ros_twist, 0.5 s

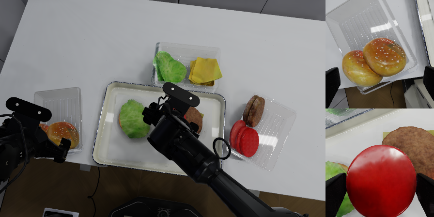R 321 24 101, 37 1 -93, -31 -94 -13, 81. L 224 316 153, 37 10 -93, -18 -97 -17, 99. Camera 142 17 755, 30 5 -95, 15 -99 0

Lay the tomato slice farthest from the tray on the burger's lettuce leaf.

right_twist: {linear: {x: 0.006, y: 0.115, z: -0.038}, angular: {x: -0.18, y: -0.11, z: 0.54}}
right_gripper: {position: 0.076}
left_twist: {linear: {x: 0.000, y: 0.000, z: 0.000}, angular: {x: 0.00, y: 0.00, z: 0.00}}
left_gripper: {position: 0.100}
